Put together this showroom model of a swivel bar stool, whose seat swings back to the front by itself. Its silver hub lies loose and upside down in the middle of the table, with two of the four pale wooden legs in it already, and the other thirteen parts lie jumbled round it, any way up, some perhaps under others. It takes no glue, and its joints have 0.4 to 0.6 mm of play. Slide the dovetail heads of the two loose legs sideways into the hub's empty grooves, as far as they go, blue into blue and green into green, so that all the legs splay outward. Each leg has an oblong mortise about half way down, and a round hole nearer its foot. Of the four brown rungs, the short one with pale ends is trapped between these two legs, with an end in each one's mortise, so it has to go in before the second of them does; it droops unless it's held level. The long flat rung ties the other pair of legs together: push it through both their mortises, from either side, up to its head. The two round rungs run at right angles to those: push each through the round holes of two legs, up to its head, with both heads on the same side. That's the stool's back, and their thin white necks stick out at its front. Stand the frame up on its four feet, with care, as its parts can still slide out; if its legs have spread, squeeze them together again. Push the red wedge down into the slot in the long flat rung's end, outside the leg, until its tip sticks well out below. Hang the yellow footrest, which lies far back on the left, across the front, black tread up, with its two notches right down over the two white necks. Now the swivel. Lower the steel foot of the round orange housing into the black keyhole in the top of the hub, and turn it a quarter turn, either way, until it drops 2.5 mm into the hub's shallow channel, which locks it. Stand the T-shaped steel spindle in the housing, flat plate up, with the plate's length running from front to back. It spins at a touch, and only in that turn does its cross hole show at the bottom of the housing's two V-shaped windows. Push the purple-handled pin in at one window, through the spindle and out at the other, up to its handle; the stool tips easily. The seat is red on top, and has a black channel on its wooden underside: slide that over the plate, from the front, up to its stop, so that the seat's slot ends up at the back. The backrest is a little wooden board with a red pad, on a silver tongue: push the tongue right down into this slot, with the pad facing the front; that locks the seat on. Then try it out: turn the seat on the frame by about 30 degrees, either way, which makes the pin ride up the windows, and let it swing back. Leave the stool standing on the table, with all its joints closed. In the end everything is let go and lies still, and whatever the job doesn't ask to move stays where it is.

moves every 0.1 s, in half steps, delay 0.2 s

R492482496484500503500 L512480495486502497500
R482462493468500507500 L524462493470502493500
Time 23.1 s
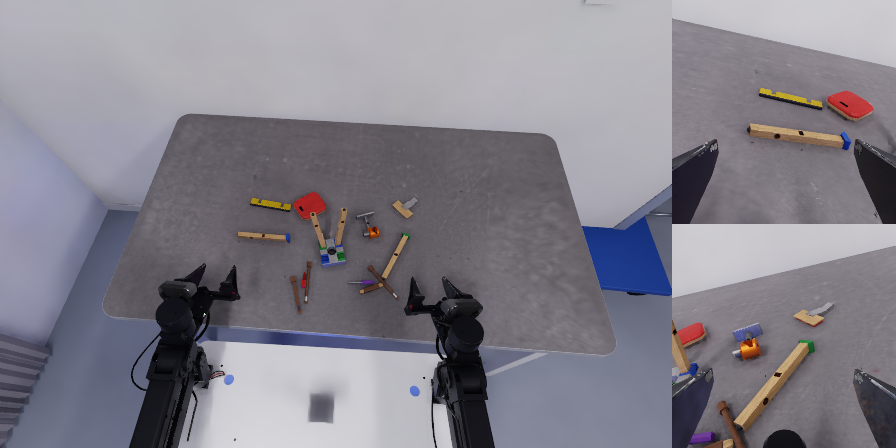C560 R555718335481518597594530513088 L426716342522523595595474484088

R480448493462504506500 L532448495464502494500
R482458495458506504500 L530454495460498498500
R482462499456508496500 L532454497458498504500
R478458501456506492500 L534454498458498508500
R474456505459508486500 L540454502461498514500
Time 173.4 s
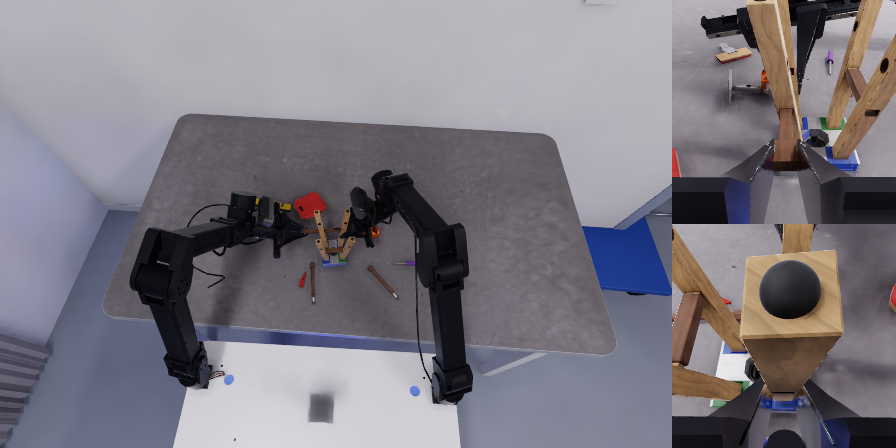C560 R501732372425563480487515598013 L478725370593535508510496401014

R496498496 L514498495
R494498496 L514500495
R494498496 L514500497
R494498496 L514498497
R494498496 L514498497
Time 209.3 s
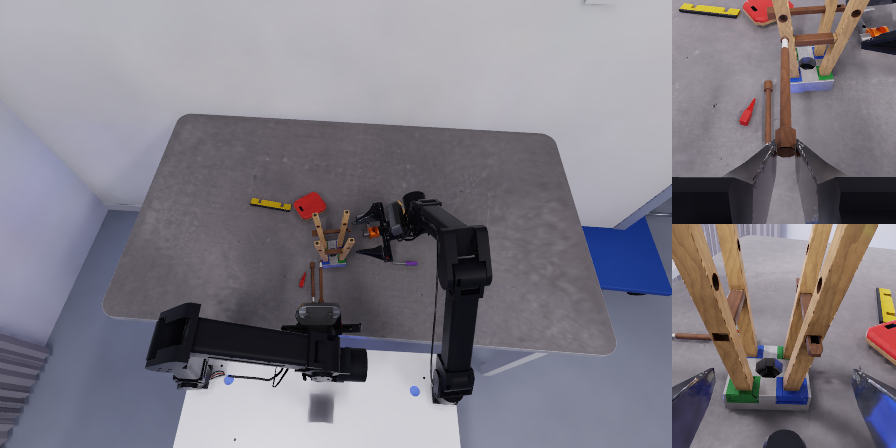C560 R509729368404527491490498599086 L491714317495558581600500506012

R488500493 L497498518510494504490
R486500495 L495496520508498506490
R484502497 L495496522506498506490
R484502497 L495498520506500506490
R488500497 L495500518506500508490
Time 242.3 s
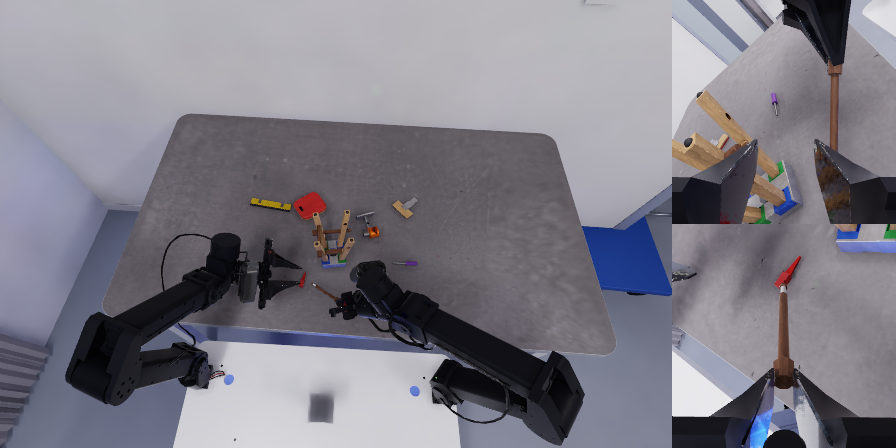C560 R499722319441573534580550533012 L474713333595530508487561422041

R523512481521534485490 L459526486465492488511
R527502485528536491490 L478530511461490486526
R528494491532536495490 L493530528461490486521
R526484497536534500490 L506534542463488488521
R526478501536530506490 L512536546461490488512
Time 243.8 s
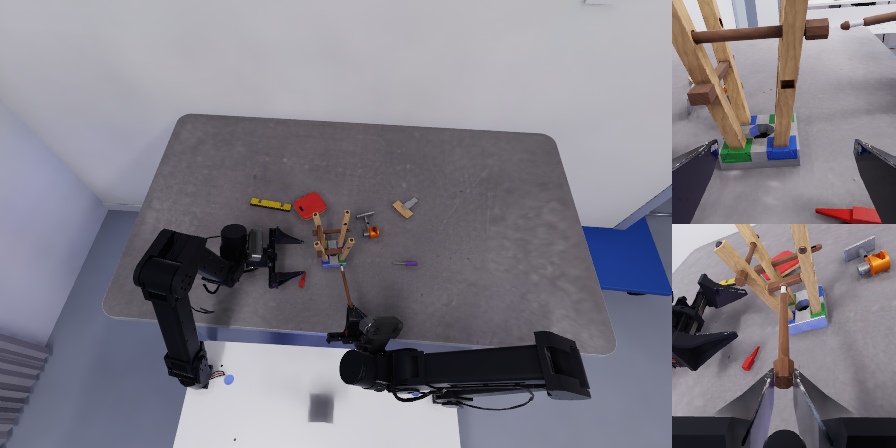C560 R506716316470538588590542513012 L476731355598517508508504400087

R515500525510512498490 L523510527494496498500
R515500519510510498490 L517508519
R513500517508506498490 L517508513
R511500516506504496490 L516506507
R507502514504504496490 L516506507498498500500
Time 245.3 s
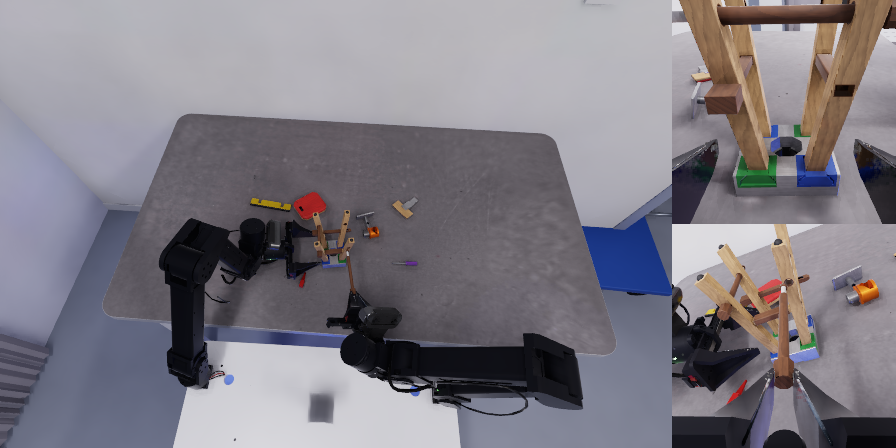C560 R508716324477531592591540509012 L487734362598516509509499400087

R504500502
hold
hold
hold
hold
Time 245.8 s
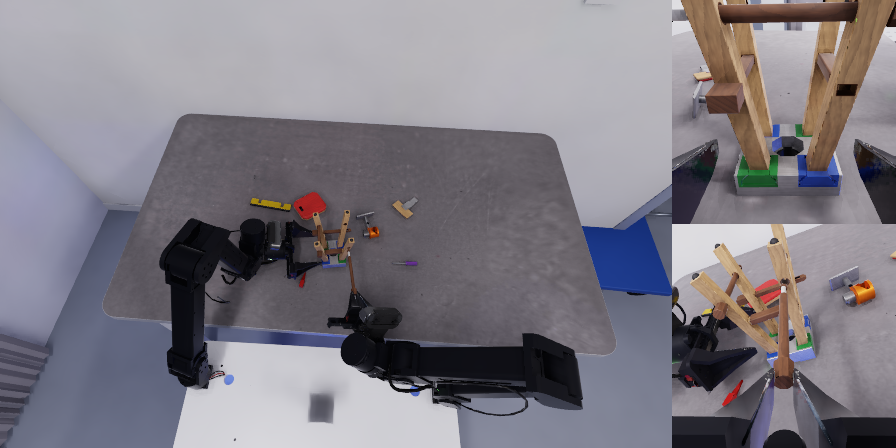C560 R508716325478531592591540509012 L487735362598516510510499400087

L508502500498500498500
L516504499
L518502501
L514500503
L514500503
L514500503
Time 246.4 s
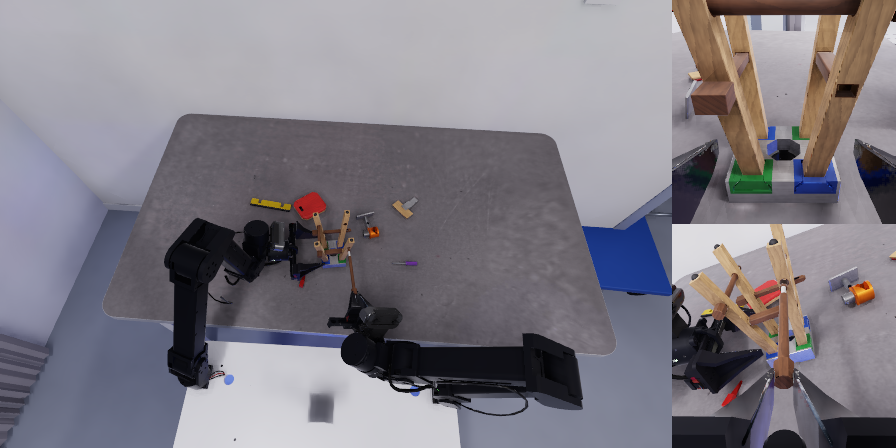C560 R508716325478531593591540509012 L489735362598516509510498401087

L516500503
L508500504500498500460
L504500502500500500460
L500498502500500500460
L500498500500502500460
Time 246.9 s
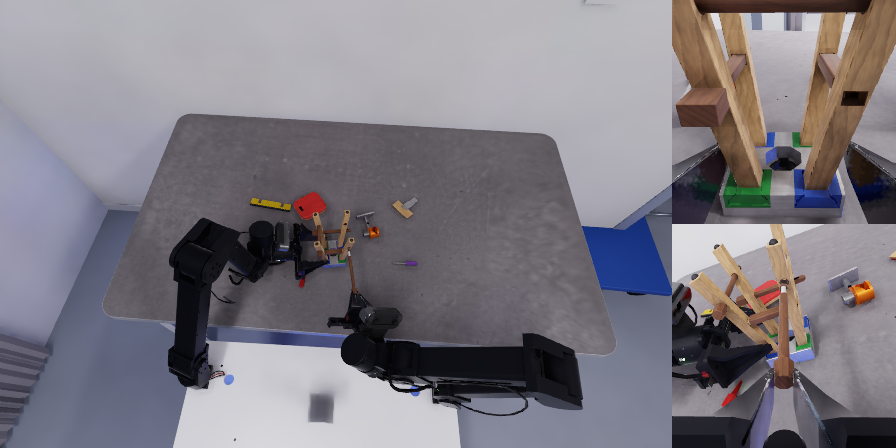C560 R508716325478531593591540509012 L492736362598516510510497401067

L500500500500502500460
L500500500500500500460
hold
hold
hold
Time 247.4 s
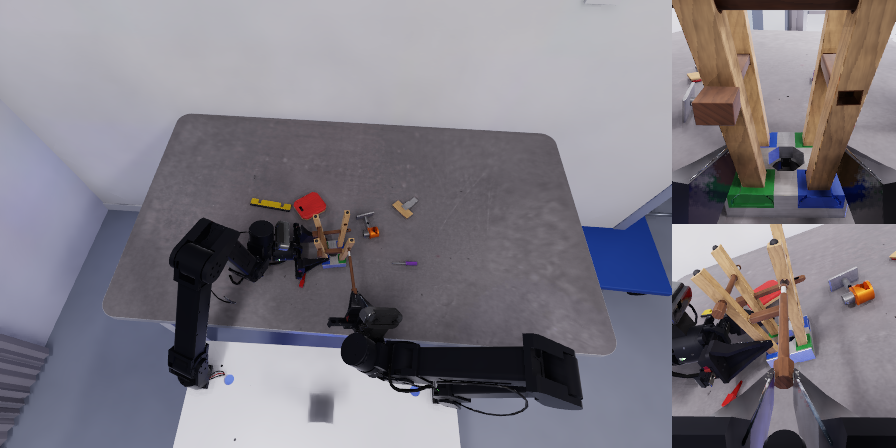C560 R508716325478531593591540509012 L492736362598516510510497401060

hold
R500500504502500502490
R500500508
R499498512
R495500512
R495502512
R495502514
R494502508 L502500494
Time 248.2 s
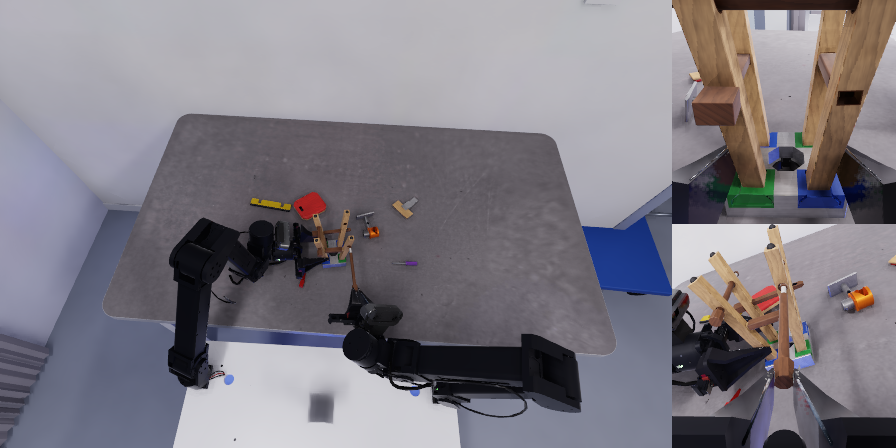C560 R509716327479529593591540508012 L492736363598516511512497401060

R494500502 L504498490500506500490
R496500500 L503500488500506498490
L502500492
hold
L498498504
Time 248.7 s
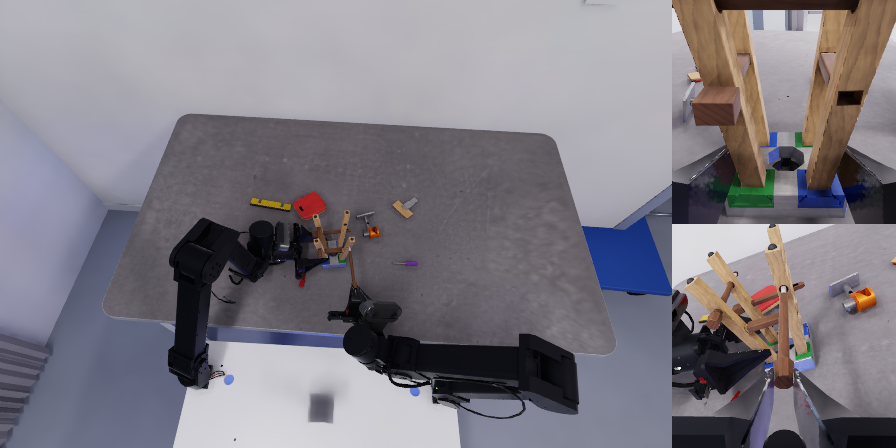C560 R508716328478529593591540509012 L492736362598516509510497401060

L500500504
L500500504
L498498504
L498500504
L500500504
L500500504
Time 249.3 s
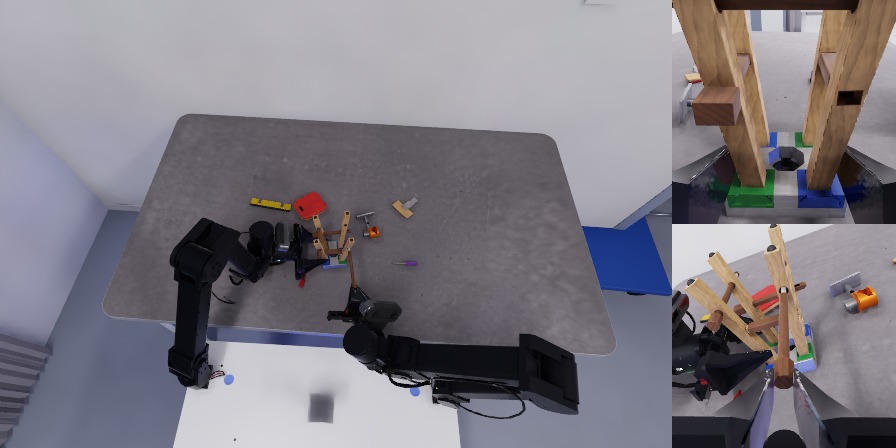C560 R508716328478530593591540509012 L492736362598515509510497401060

L500500504
L498500504
R498500508 L498500504
R497500514
R495500514
R495500512
R495500512502500500490
R495498514
R496498510
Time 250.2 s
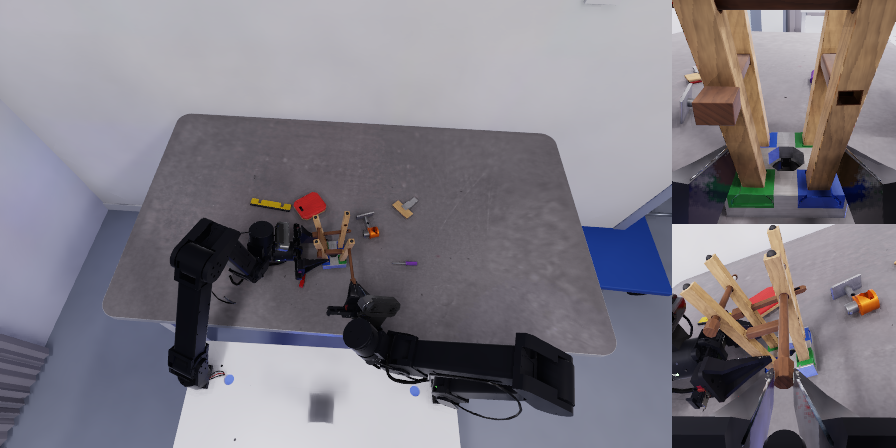C560 R508716331478530593591540509012 L492736362598515509510497401060

R496498504
hold
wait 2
R498500510
R497500520
R497500514
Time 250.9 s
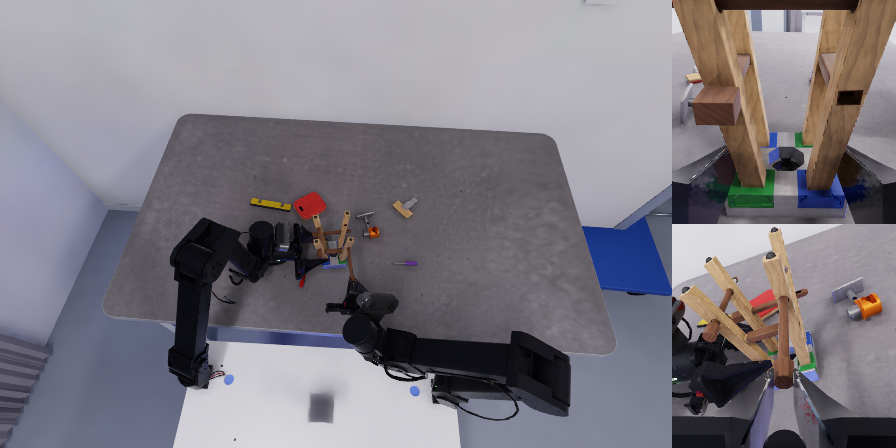C560 R507716333478529593591540509012 L492736362598515509510497401060

R497500512
R497500514
R497498516
R497500514
R497500514
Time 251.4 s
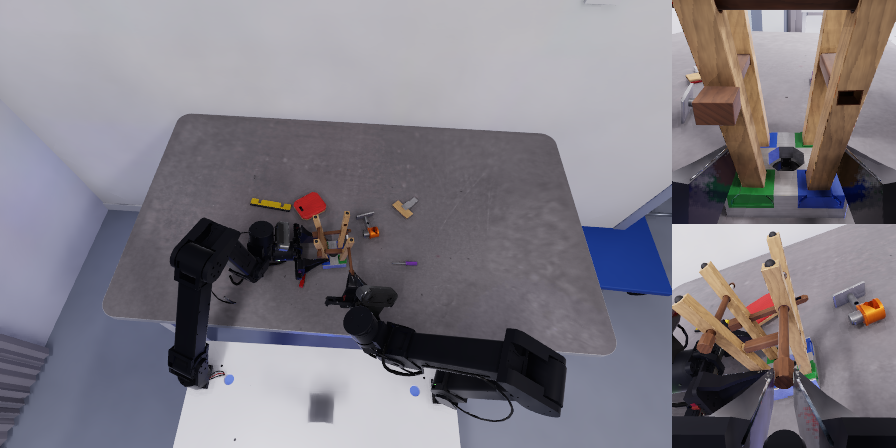C560 R507716337479529593591540508012 L492736362598515509510497401060

R497500514
R496500510
R496500504
hold
hold
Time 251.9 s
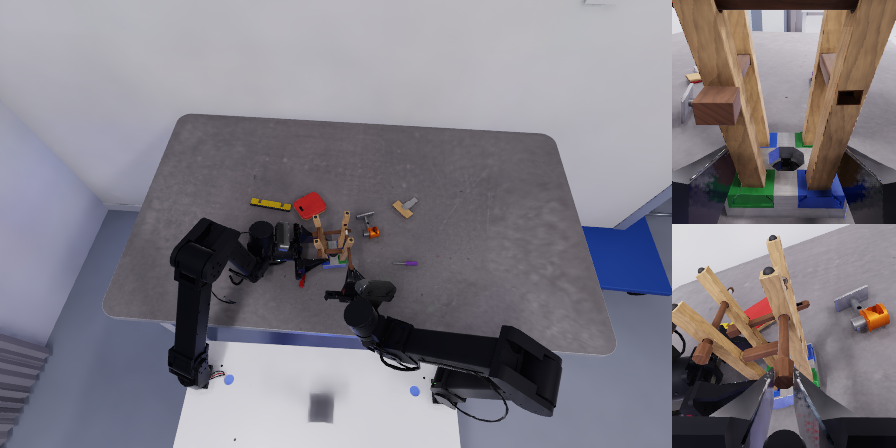C560 R507716340478529593591540509012 L492736362598515509510497401060

hold
R498500506
R499500512
R498500510
R498500504
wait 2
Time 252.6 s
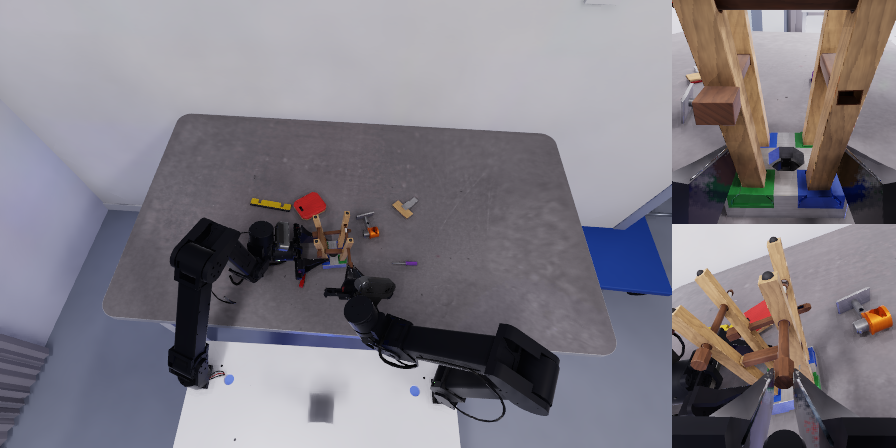C560 R506716342478529593591540509012 L492736362598515509510497401060

hold
R500500506
R498500510
R499500512
R499500512
R499500514
R497498514
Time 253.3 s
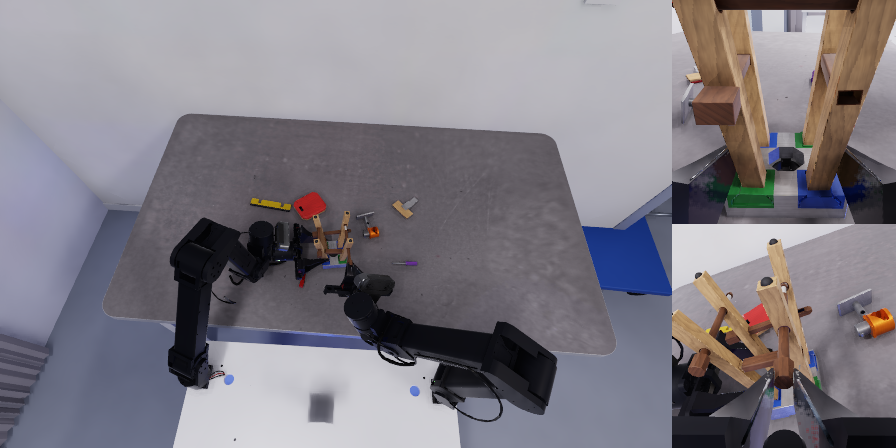C560 R506716344478529593591540509012 L492736362598515510510497401060

R498498508
L502500496
L502500496
L502500496
L502500496
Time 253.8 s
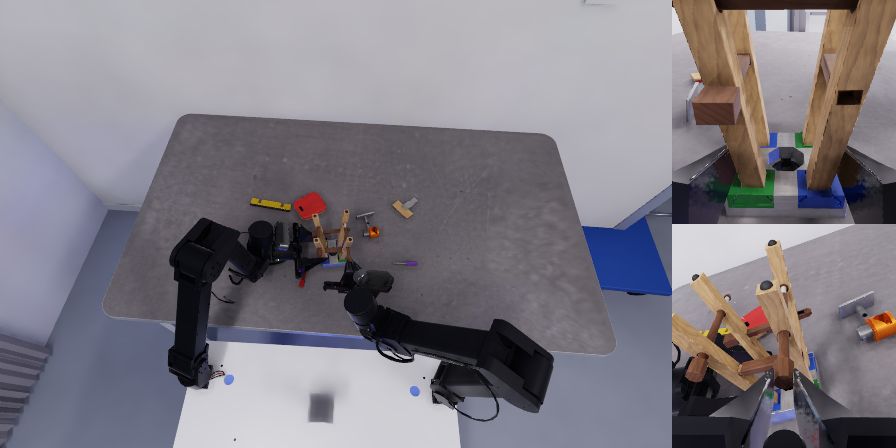C560 R506716346478530593591540509012 L492736363598515511511497401060

L502500496
L502500496
L502500496
L502500496
L502500496
L502500496
L502500496
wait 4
R498500510
R497500518
R497500522
R497500518
R497500516
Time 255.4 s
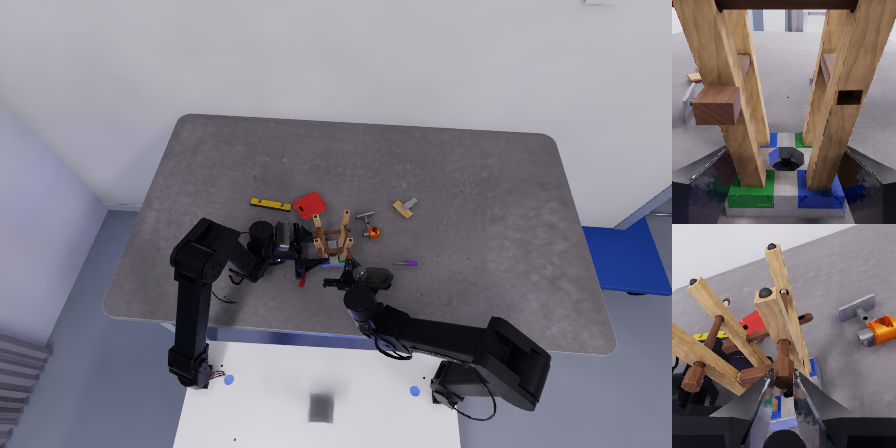C560 R506716348479529593591540508012 L492736362598515510511497401060

R497500514
R497500514
R497500514
R497500512
R496500506
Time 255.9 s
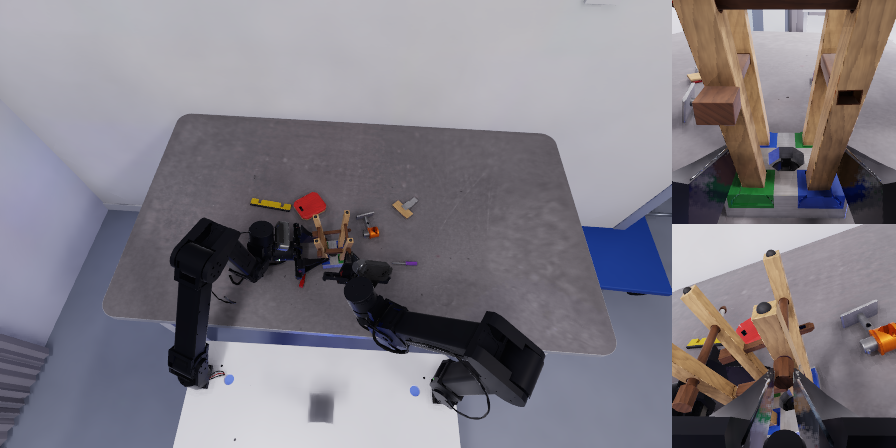C560 R505716352479530593591540508012 L492736362598515510510497401060

hold
hold
hold
R498500500500498500514 L500500498500502500528
R498500500500498500509 L500500498500502500528
R498500500500500500506 L500500500500500502523
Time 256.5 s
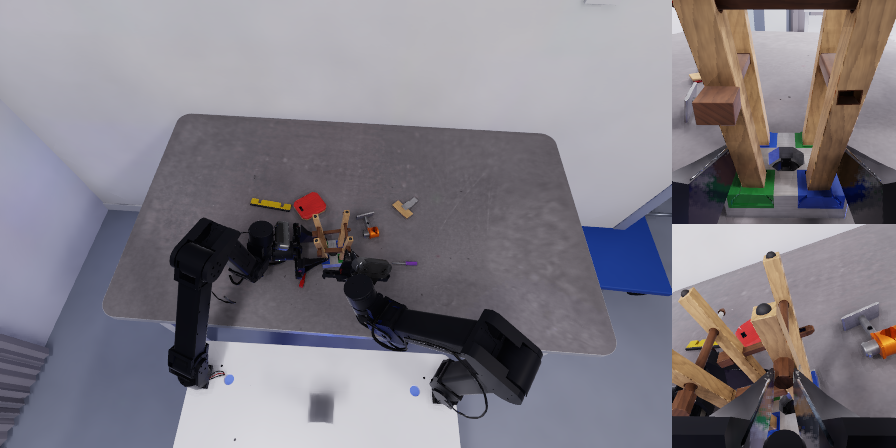C560 R505716353479529593591540508014 L492736363598515510510497401065

R502506498 L498502510500494502505
R504506498 L499500512502494502500
R504506498 L498498508
R504506498 L498498506
R504504498 L498498504
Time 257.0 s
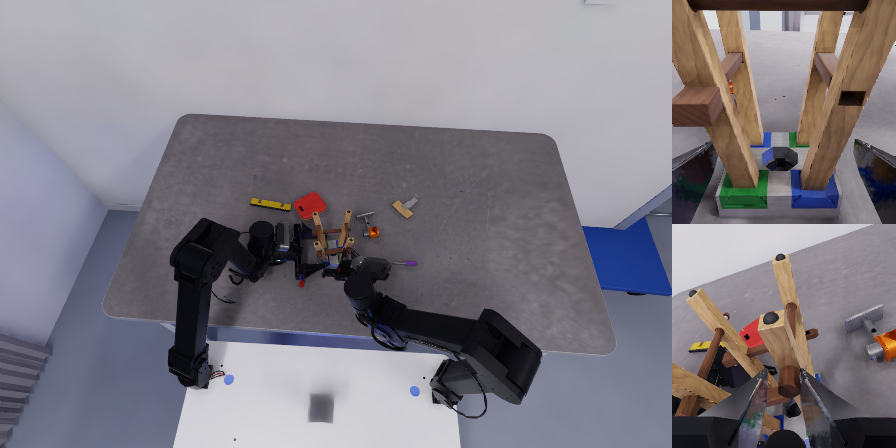C560 R505716354478529593591540509020 L492736362598516509510497401087

hold
hold
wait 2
R503494480 L480496497
R506488462 L462494494
R508492454500500498511 L453490484
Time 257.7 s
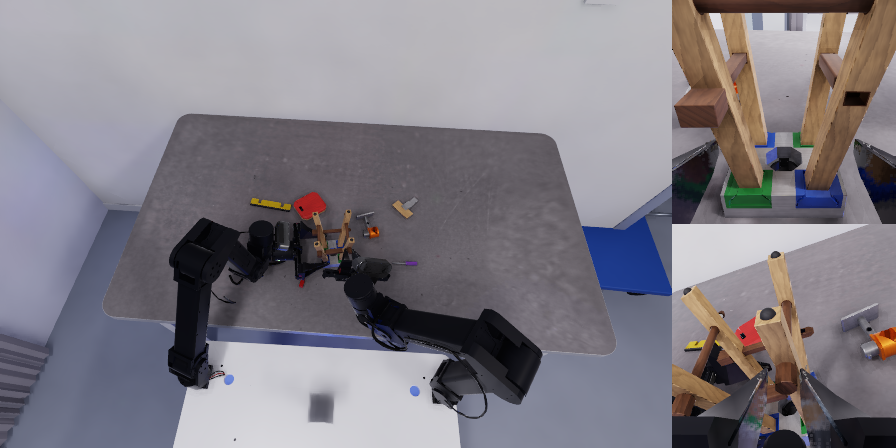C560 R506716353479529593591540508020 L492736362598516510510497401087

R510500452498498494511 L455490478
R510510450496496490530 L458486466
R510516450495494488525 L456484460
R498526466499494482536 L454482450
R489532482501496478525 L453480444
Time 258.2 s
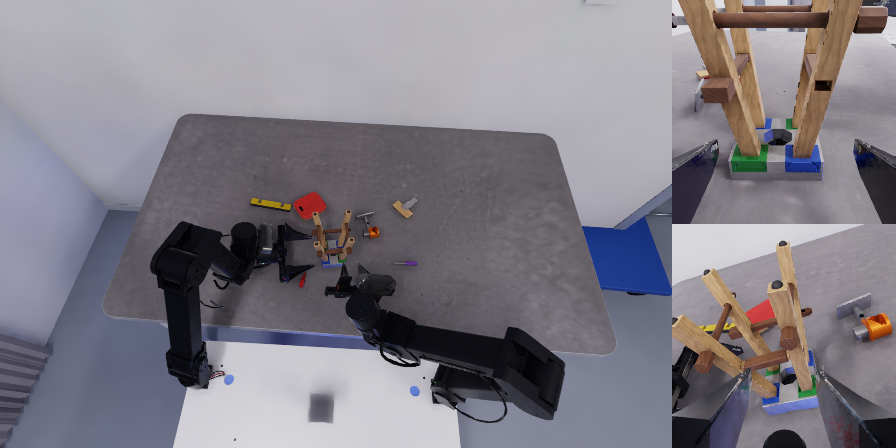C560 R507716340477531592593535512051 L480732358598516511512498401087

R486526491503496478513 L462482450
R479528515505502480514 L468470455
R470534539507506480513 L470456457
R468532543507506482507 L474454461
R472532545507506486500 L487448475
